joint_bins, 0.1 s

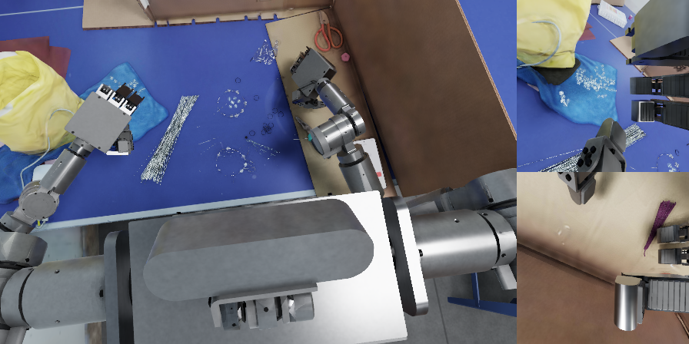R joints -104 118 -130 111 -42 -53 145, 458 -241 55, -8 -53 -84, -100 6 5, 102, tips -60 -37 150, -91 -152 147, -68 -175 144, -5 -90 64. L joints -64 -20 -89 135 -106 6 -103, 381 309 169, 21 13 -97, 95 -25 17, 21, tips -57 92 119, -57 116 114, -33 140 123, -11 105 32. Camera 65 -2 910, 17 -2 -99, -12 -99 0

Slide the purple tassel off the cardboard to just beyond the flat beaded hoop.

127 131 126 125 124 129 130 216 128 128 128 128 128 128 128 128 128 128 128 128 128 128 128 128 128 128 128 46 128 128 128 128 128 128 128 128 128 128 128 128
